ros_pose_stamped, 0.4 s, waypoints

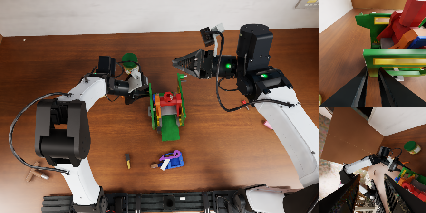R 365 -24 328, 21 96 -20, 43 -27 -86, 50. L 402 71 82, 7 -86 -50, -100 -9 1, 20. Camera 67 31 785, 36 0 -93, -2 -100 -1
right_pose: {position: {x: 0.3647, y: -0.0241, z: 0.3284}, orientation: {x: -0.765, y: -0.109, z: -0.223, w: 0.594}}
right_gripper: {position: 0.0505}
left_pose: {position: {x: 0.4017, y: 0.0707, z: 0.0818}, orientation: {x: 0.641, y: -0.583, z: 0.365, w: 0.339}}
left_gripper: {position: 0.0204}

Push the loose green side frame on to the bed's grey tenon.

right_pose: {position: {x: 0.3648, y: -0.0239, z: 0.3284}, orientation: {x: -0.765, y: -0.109, z: -0.223, w: 0.594}}
right_gripper: {position: 0.0517}
left_pose: {position: {x: 0.4031, y: 0.0608, z: 0.0819}, orientation: {x: 0.642, y: -0.583, z: 0.363, w: 0.341}}
left_gripper: {position: 0.0182}
